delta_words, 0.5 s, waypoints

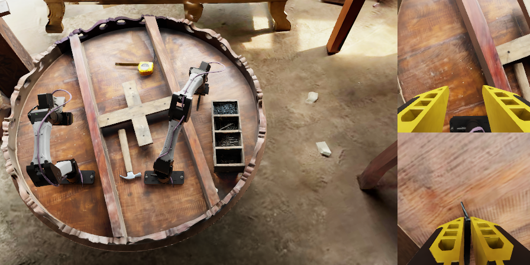R 9 1652 1077, 2 98 18, 99 0 -13, 9. L -645 1450 803, 0 89 45, 100 0 -1, 49. Camera 1670, 0 89 45, 100 0 0

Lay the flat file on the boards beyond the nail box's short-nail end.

R up 1 away 1 tipaway 0 open 16 L right 0 tipaway 0 open 1
